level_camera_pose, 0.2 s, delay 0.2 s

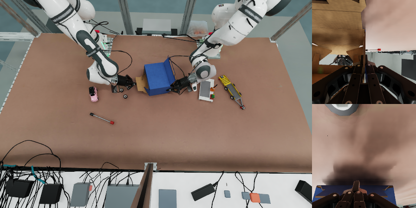R -162 881 468, 68 71 19, -25 -2 97, 0. L 96 861 408, -86 46 -21, 25 4 -97, 4. Camera 932, 1 95 32, 100 -1 0
R459720367568571519475498597000 L524715352414546479525504403004

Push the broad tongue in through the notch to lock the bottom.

R465716366569571516478500597000 L524715352414546479525504403000
